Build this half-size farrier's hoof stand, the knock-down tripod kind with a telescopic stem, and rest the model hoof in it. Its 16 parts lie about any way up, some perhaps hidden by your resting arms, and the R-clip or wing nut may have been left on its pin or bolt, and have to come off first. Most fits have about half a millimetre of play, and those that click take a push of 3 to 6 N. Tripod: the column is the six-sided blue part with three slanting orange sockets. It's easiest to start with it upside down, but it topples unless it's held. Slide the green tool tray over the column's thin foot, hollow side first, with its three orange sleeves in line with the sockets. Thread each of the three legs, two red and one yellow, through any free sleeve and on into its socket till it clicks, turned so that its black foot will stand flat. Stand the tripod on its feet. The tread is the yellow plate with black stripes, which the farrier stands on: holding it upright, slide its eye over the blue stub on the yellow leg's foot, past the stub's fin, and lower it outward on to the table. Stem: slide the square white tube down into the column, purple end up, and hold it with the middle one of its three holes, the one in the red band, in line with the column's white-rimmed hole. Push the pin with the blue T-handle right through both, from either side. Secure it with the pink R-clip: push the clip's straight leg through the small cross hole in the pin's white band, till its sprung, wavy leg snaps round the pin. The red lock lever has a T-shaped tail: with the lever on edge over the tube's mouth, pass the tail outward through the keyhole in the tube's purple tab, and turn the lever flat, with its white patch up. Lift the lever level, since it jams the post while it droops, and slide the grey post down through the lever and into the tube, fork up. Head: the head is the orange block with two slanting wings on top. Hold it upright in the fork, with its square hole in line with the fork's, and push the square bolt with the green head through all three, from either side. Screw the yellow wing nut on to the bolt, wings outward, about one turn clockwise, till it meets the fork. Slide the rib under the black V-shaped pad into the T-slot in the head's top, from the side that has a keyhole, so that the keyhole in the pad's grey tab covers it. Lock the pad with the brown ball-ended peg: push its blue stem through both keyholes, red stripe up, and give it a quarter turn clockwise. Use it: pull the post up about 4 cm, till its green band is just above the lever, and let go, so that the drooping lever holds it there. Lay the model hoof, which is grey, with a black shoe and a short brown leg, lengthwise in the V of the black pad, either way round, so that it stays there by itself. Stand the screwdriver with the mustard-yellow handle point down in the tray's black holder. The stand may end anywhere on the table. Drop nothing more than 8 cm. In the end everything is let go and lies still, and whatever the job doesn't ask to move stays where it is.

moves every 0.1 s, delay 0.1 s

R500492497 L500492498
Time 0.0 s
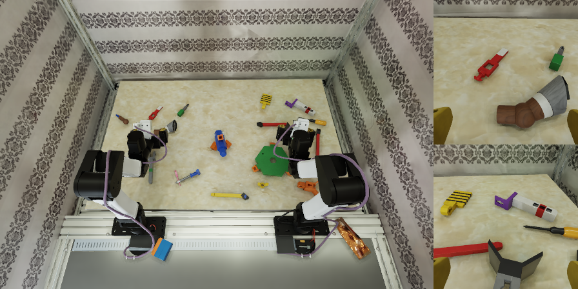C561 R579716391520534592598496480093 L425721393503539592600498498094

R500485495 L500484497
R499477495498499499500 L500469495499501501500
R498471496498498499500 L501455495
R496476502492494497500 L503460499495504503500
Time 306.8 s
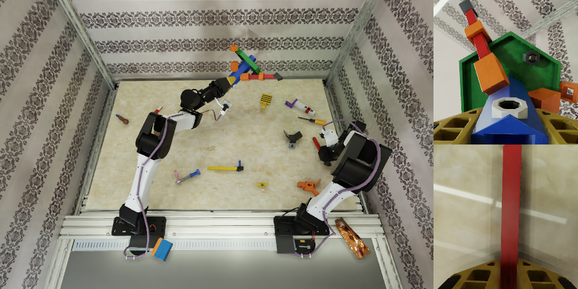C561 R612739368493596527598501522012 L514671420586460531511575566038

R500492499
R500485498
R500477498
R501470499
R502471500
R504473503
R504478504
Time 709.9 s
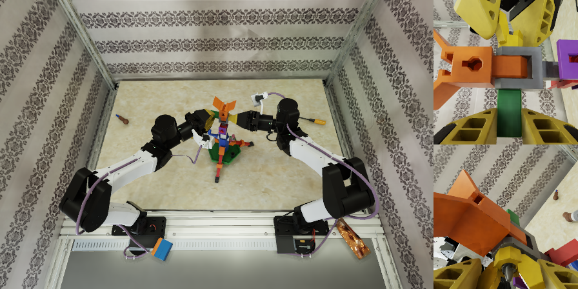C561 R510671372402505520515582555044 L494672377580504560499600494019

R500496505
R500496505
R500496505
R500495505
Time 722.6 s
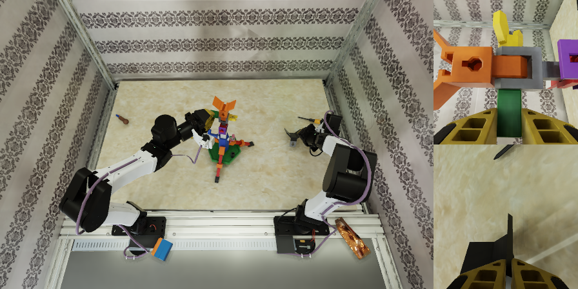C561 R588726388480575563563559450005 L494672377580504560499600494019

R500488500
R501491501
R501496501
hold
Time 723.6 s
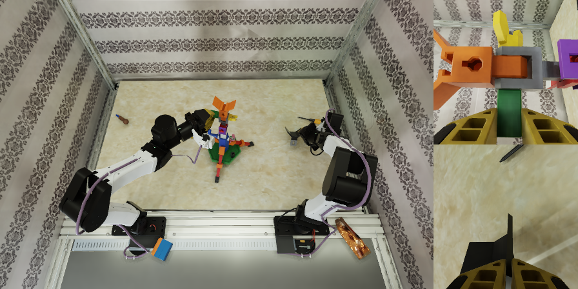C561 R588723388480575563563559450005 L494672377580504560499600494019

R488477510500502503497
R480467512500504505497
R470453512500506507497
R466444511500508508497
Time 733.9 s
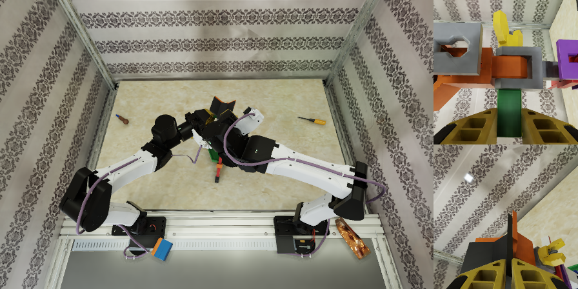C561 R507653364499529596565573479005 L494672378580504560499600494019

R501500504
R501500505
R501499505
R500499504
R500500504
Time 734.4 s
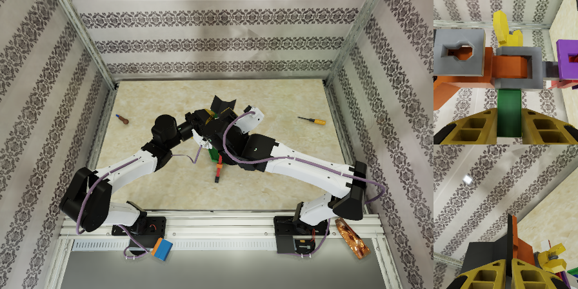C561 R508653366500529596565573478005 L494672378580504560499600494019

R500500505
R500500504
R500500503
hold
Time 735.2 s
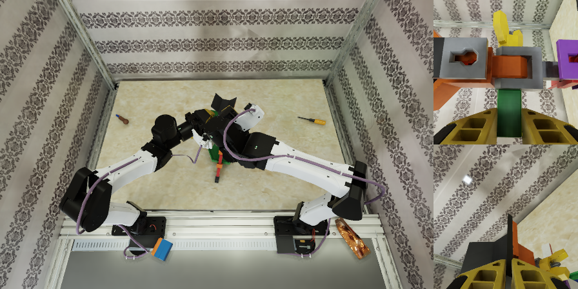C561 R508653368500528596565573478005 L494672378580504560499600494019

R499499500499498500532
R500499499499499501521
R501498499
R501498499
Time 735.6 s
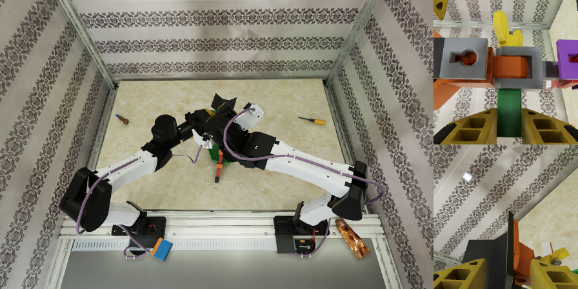C561 R508653368499530596566572479035 L494672378580504560499600494019

R502498499
R502496493
R502494488
R503493486
R503492488
R505488489
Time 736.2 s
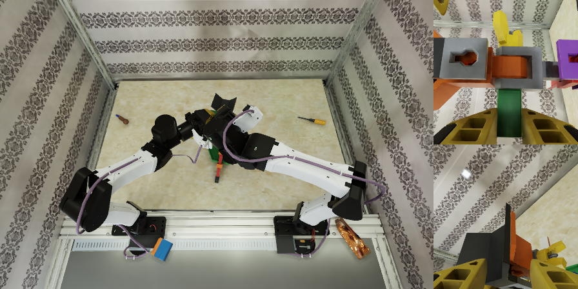C561 R507655366497531595567571478035 L494672378580504560499600494019

R507485490502503502500
R507484488503503502500
R507483488503503502500
R508484488503503502500
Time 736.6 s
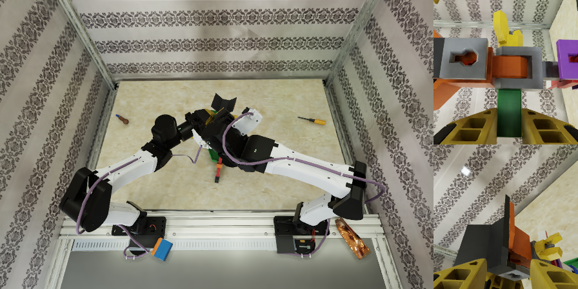C561 R506655364497532595567571478035 L494672378580504560499600494019

R509483491503504502500
R509484494503504502500
R509484496503504502500
R509485497503503502500
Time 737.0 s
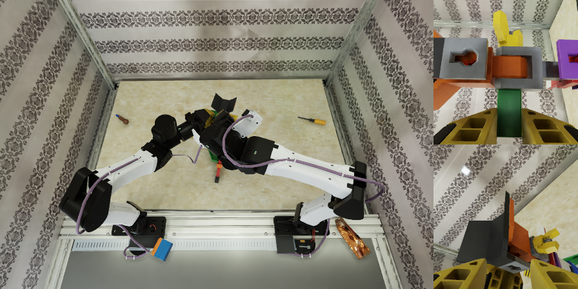C561 R506654362497532595567571478035 L494672378580504560499600494019

R508486497503503502500
R508486497503503502500
R507487497503503502500
R505490497502502502500
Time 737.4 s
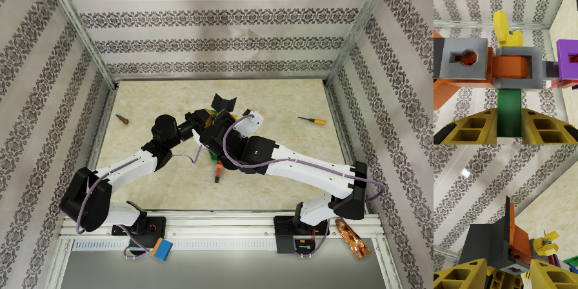C561 R507652362498531595566571478035 L494672378580504560499600494019

R504494499
hold
hold
hold
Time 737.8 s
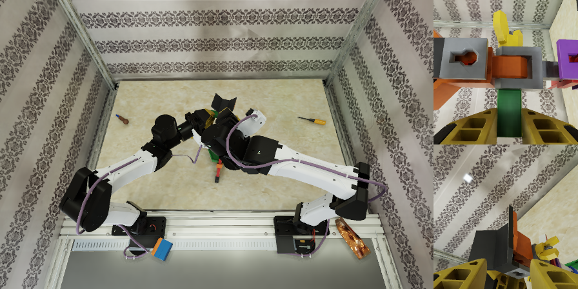C561 R509650361499530596565573478035 L494672378580504560499600494019

hold
R493504494497497497500
R487507488495494495500
R477516487490491489500
R469530489484488483500
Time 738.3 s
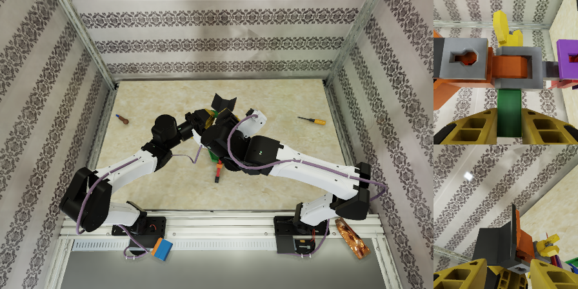C561 R508648359497530595566572479035 L494672378580504560499600494019

R469540499482489481500
R473545505482490481500
R484536504486492486500
R490525503490494491500
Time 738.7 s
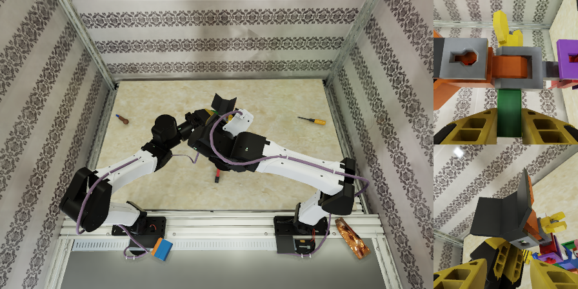C561 R500654358494542591576561476035 L494672378580504560499600494019

R494517501494496494500
R494514501495496495500
R494513502496497495500
R494513502496497495500
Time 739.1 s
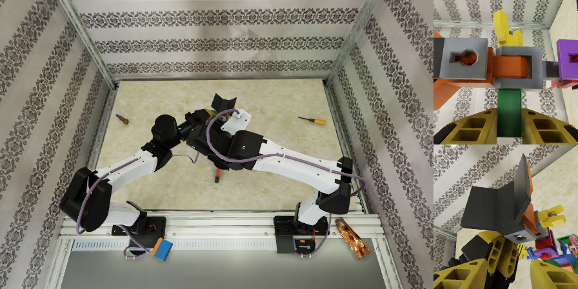C561 R499657358494546589578558476035 L494672378580504560499600494019

R495511502497498496500
R495509502498499497500
R497505501
hold
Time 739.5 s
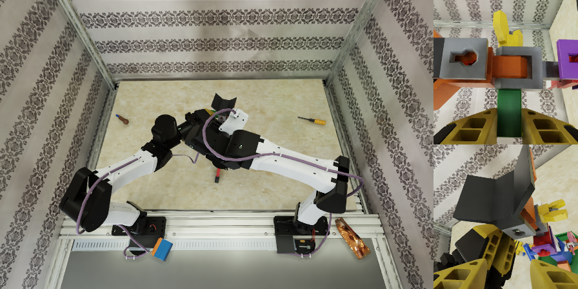C561 R498659359494549587581554476035 L494672378580504560499600494019

hold
hold
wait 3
R501499500500500500465
R501499500500500500465
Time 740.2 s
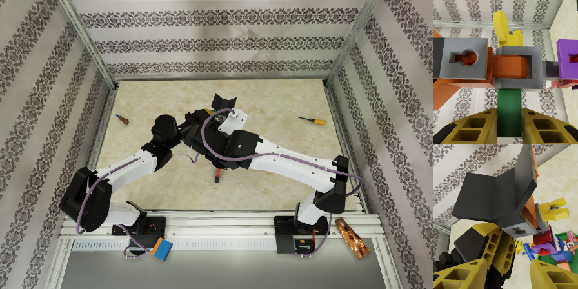C561 R498660359494549587581554476025 L494672378580504560499600494019

R501500500500500500487
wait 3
R500500501
R501500502
R502500506
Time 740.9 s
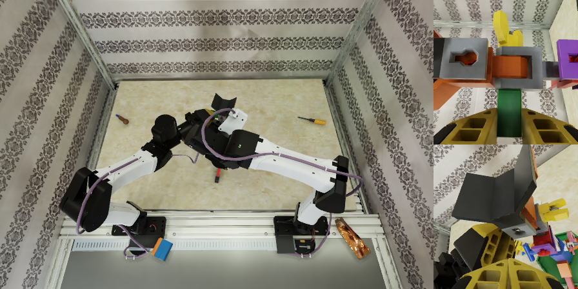C561 R498660359494549587581554476000 L494672378580504560499600494019

R502500508
R501500511
R500500512
R498499511501499503500
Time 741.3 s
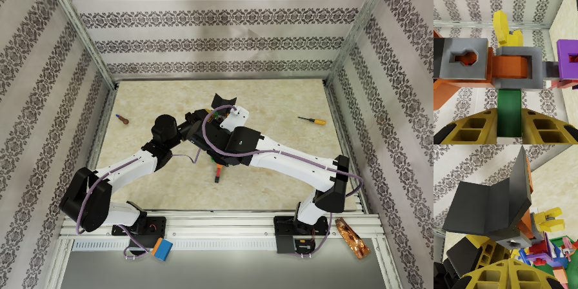C561 R500660362496550587582551474000 L494672378580504560499600494019

R497500510501499504500
R496500507501499503500
R496501506501498503500
R497502505501498503500
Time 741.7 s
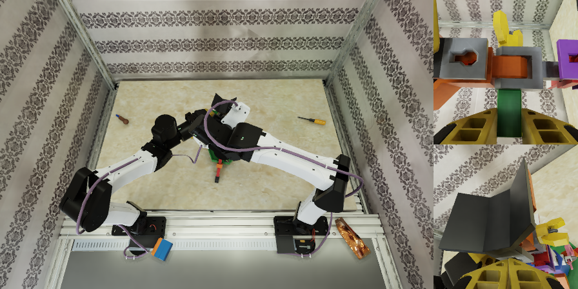C561 R501659365496549587582552474000 L494672378580504560499600494019

R497502505501498503500
R497501505501499503500
R497498505501499504500
R497498505501499504500
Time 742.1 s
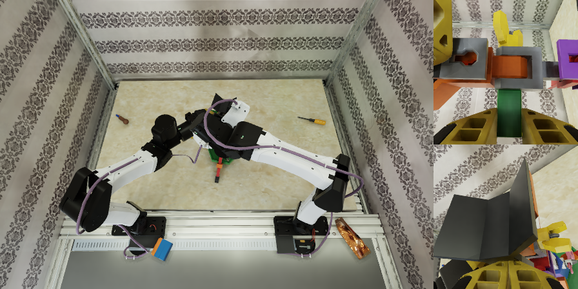C561 R501660367497550587582551474000 L494672378580504560499600494019

R497499505501499504500
R497499505501499504500
R496499505501499504500
R497499505501499504500
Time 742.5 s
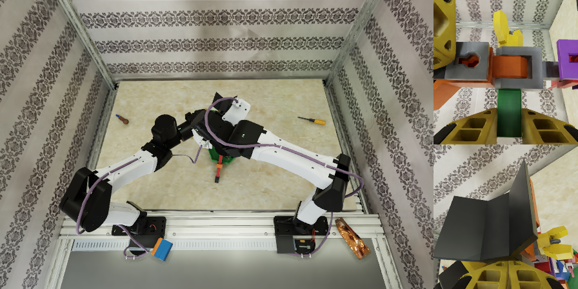C561 R501660368497550587582551474000 L494672378580504560499600494019

R496500505501498504500
R496500504501498504500
R496500503501499504500
R496499502501499504500
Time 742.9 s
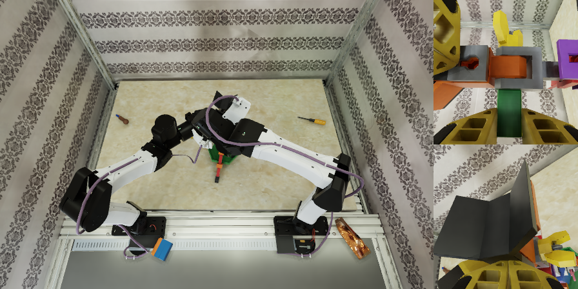C561 R502660370496550587582551474000 L494672378580504560499600494019

R496499501501499504500
R496499501501499504500
R496499501501499504500
R496499501501499504500
R497499501501499503500
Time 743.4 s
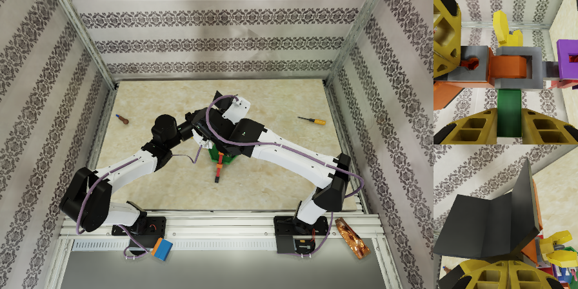C561 R501661370495550586582552474000 L494672378580504560499600494019

R499498500
R501497500
R502496500
R502497500
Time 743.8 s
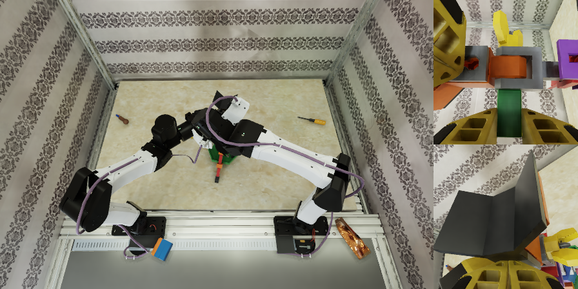C561 R500661370494550587581553475000 L494672378580504560499600494019

R502497500
R502498500
hold
hold
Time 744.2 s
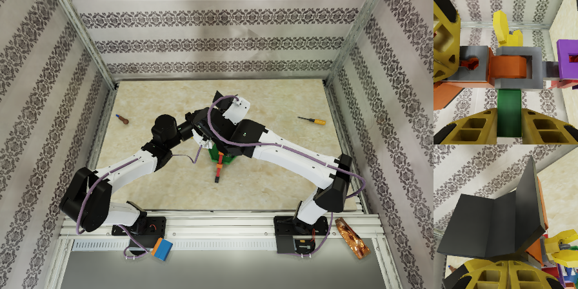C561 R501660370493549587580554476000 L494672378580504560499600494019

hold
R500500498 L501500500499500500531
R499500495 L501500500499500500531
R497500488 L497501498499500500525
R496499481 L492509494497500502500
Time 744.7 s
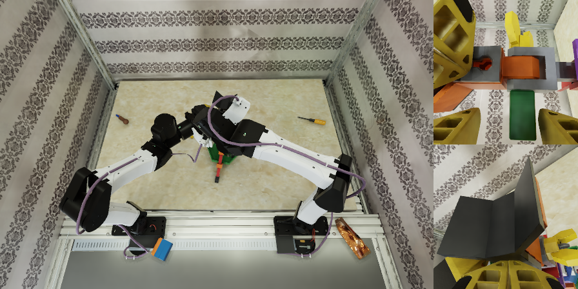C561 R500660370493549587580554476000 L494669378580501560501600497048

R495499474 L483513487495500502500
R496499469 L475514480495500502500
R499497473 L469516487490497501500
R501495478501504499500 L469517497485495499500
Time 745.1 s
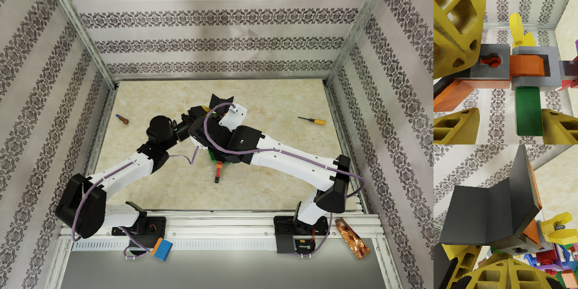C561 R497661363491550586581554478000 L490668375580501560501600497049

R503494486501504499500 L472522517476491496500
R504496491501504499500 L473529531469488493500
R503499495501503498500 L472532541463484490500
R503499496501503498500 L473541546457483489500
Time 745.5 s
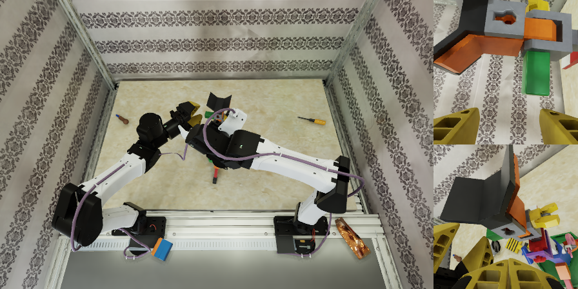C561 R497660359491549587580555477000 L481666380574503567509599486049

R502499496501502498500 L469552546453481488500
R501499496500502497500 L464557544452478487500
R501499496500502497500 L459558541452476485500
R500499497 L456559539453474484500
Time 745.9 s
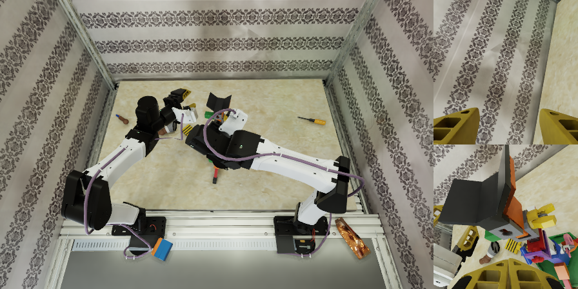C561 R498659358492549587580555476000 L473669396564515575527587459049

R500504499 L454559536454473483500
R499507500 L452560532455472482500
R498506501 L449562527456471481500
R498502500 L448562524456470481500
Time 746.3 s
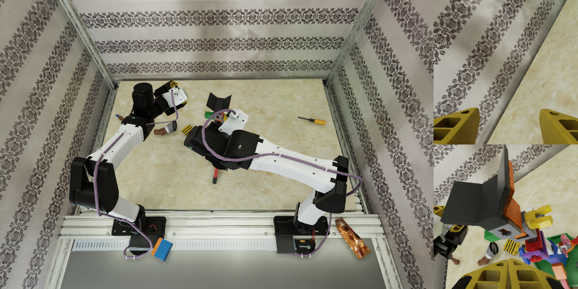C561 R498659358495549587581554475000 L460676409550530581552564444049

L446562519458469480500
L445562516459468479500
L443564510460467479500
L443564507460466478500
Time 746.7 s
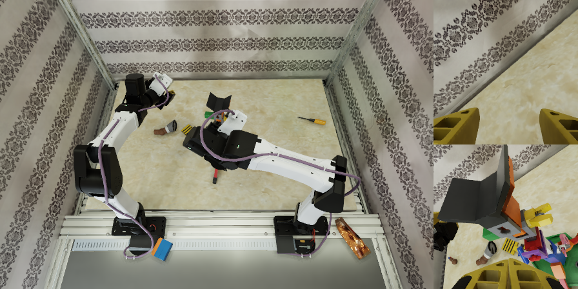C561 R498660358495549587581553475000 L444683420534545582578535448049

L442564502462465478500
L442564497462464478500
L442565492463463478500
L442565489464462478500
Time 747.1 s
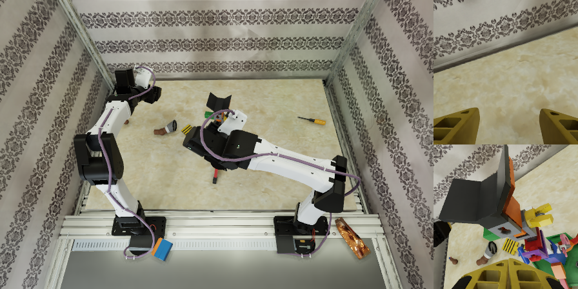C561 R498660358495549587581553475000 L427691426520559578596506471049

L442565483465461478500
L443564479466461478500
L443563474467460479500
L444563471467460479500
